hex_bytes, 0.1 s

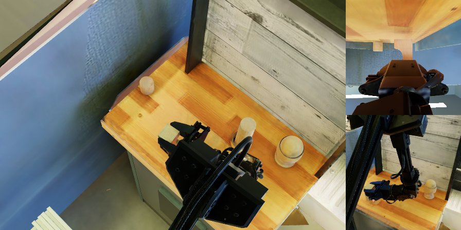R -4 778 321, -78 28 57, -58 2 -81, 29. Camera 844, 0 91 42, 100 0 0

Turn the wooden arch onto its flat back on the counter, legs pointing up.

81F7FF8077F38007FCFFF
